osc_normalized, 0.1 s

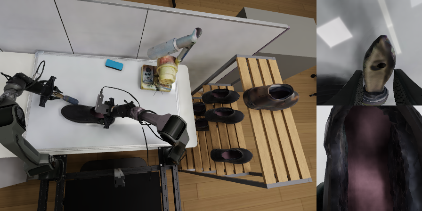R 242 67 96, 13 53 -84, 98 -19 3, 75. L 366 298 64, 6 -44 -90, 91 -34 23, 26. Camera 2 7 1057, 27 -25 -93, -9 -97 24

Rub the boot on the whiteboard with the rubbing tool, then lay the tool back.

[0.000, 0.000, 0.000, 0.000, 0.000, 0.000, 0.31, 0.007, -0.066, 0.003, -0.003, 0.005, -0.063, 1.00]
